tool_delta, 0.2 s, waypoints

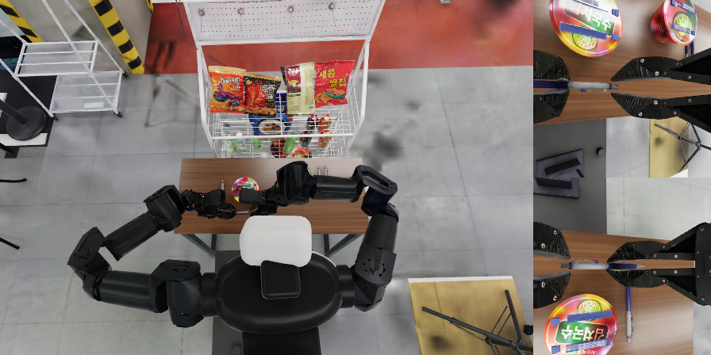R -66 1234 317, -45 89 0, -1 0 100, 16. L -143 1252 316, 61 80 1, 2 0 -100, 8. Camera 1354, -1 94 35, 100 1 0

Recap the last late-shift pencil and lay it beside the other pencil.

R494499489500500500501 L500500500500500500492
